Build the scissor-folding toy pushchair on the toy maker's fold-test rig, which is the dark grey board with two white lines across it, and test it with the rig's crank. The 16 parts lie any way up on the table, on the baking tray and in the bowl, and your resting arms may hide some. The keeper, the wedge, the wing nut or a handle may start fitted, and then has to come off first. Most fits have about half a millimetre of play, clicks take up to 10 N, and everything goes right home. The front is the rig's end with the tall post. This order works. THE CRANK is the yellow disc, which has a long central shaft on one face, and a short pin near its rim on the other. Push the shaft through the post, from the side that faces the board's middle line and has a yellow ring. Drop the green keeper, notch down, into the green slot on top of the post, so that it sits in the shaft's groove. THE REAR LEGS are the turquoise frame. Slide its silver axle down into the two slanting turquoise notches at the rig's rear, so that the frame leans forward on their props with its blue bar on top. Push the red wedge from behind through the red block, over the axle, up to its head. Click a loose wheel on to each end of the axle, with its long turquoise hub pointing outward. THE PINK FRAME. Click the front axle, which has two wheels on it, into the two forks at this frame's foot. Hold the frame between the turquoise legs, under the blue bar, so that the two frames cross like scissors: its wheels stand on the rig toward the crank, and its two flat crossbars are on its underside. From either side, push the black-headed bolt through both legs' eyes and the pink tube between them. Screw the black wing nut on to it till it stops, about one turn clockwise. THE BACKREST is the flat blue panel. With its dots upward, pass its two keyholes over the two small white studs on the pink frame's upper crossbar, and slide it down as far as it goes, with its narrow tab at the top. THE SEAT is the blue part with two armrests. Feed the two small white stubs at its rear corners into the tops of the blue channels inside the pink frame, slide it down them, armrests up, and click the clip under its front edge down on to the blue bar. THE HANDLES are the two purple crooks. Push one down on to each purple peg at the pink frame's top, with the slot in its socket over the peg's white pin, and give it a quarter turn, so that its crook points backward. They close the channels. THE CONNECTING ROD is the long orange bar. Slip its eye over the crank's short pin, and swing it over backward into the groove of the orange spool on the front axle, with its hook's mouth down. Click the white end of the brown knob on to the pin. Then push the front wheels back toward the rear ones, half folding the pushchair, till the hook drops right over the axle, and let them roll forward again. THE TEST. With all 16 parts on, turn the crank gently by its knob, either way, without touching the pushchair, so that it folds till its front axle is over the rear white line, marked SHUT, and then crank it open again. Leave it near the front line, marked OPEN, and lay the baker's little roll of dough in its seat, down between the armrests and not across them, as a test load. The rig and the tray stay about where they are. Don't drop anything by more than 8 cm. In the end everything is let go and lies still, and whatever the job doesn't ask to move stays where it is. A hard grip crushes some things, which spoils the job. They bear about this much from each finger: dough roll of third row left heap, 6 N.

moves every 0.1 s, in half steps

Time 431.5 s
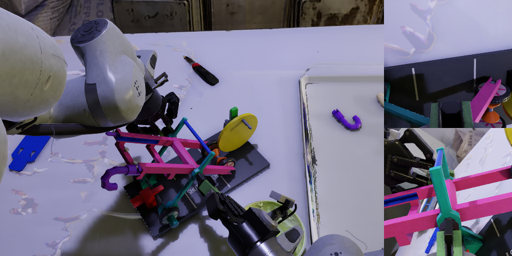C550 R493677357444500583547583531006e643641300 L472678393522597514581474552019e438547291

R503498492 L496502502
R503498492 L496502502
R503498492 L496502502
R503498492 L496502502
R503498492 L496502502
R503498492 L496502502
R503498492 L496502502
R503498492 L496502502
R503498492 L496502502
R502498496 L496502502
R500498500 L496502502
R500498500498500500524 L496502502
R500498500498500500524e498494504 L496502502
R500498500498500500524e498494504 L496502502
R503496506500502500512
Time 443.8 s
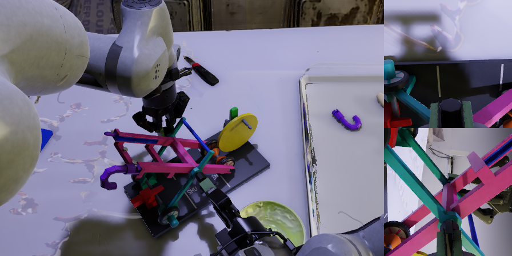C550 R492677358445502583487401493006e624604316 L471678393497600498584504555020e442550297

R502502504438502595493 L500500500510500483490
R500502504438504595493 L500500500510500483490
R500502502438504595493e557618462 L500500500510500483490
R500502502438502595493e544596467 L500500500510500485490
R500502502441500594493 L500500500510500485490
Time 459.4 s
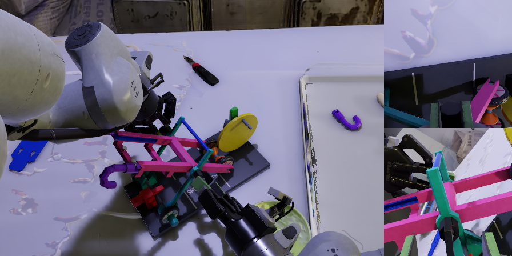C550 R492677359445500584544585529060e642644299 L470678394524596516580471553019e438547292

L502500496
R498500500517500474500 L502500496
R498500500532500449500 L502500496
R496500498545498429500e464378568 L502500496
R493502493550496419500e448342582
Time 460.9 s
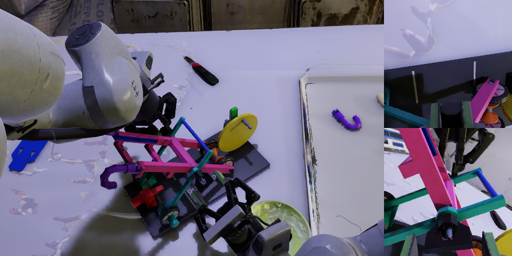C550 R492678359446500584574453548060e627612315 L471678393524596515580472553019e438547292

R496494498510496481500e469438506
R498494500503498488500
R496494498501498492500
R496496498501498494500
R496492500503498494500
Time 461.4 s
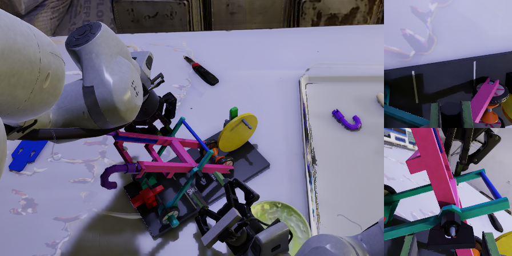C550 R492679359446501584572449547060e626609316 L471678393524596515580472553019e438547292

R498490502
R500490504
R501492506
R504496504
R505500505
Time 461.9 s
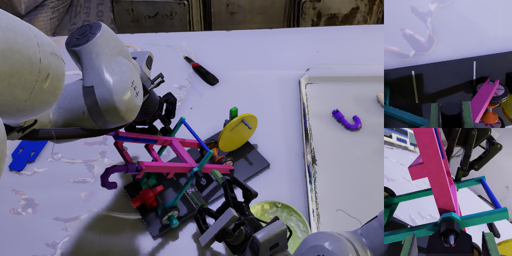C550 R492677359445500583569445546060e623603316 L471678393524596515580472553019e438547292

R504504502
R502504500
R502504500
R502504500
R502504500498502502460
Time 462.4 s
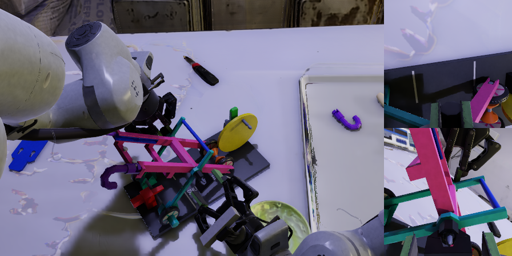C550 R492677359445500583570446547060e623603316 L471678393524596515580472553019e438547292

R502504500498502502460
R502504500498502500460
R502504500498502500460
R502504500498502500460
R502504500498502500460
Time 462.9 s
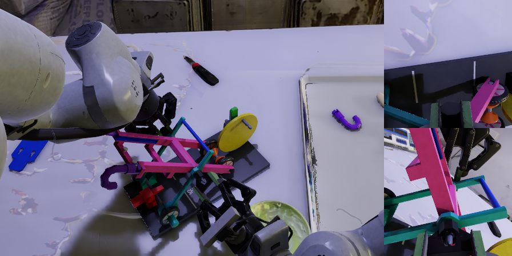C550 R492677359445500583570446547040e623603316 L471678393524596515580472553019e438547292

R502504500498502500460
hold
hold
hold
hold
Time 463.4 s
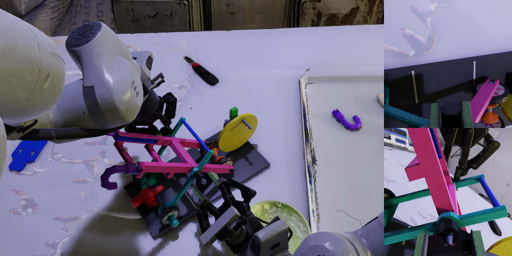C550 R492677359445501584571448547040e623604316 L471678393524596515580472553019e438547292

hold
hold
hold
hold
hold
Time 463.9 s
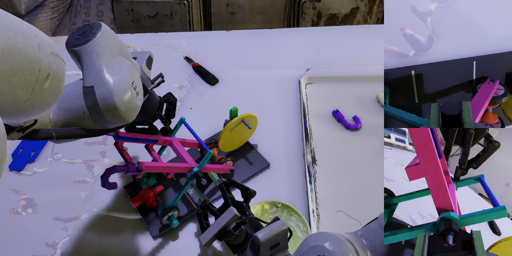C550 R492677359445501584571447547040e623604316 L471678393524596515580472553019e438547292

hold
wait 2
R500502502490500513490
R500502502483500526490
R500502502473500539490e542560485
R500502502470498547490e551574480
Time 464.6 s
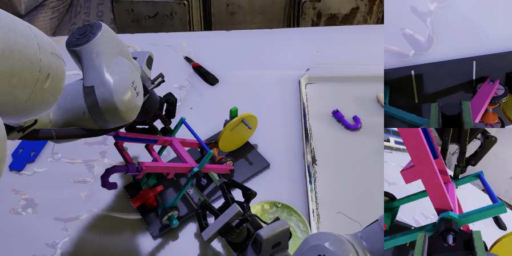C550 R492677359446502584575457549040e625607316 L471678393524596515580472553019e438547292

R500502502468498551490
R500502502469498555490
R500500500500500500490
R500500500500500500490
R498500502
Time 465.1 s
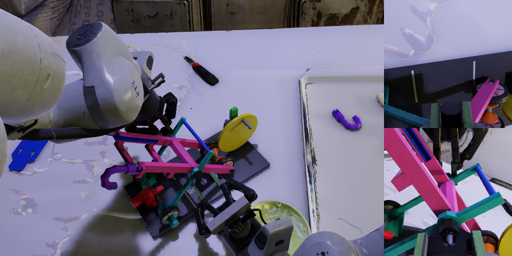C550 R492677359447503585581471552040e631616313 L471678393524596515580472553019e438547292

hold
hold
R498498502500498502514 L498500502500500500514
R498498502500498502513 L498500502500500500513
R498498502500498502514 L498500502500500500513
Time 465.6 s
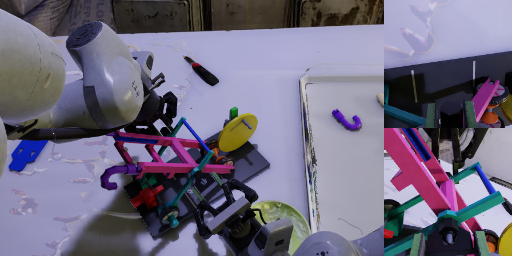C550 R492678359447504585581472552050e631616313 L471678393524596515580472553029e438547292

R498496500502498502508 L498500502500502500507
R496494500
R496492500
R496492500
R496492500
R496492500
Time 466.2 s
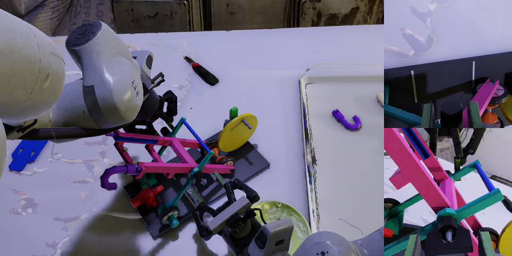C550 R492678359448504585581473552054e631616313 L471678393524596515580472553032e438547291

R496492500
R496492500
R506490483 L489480505497502506500
R516488466 L481458508493500511500
R527470463517496490500 L466430536495498505500
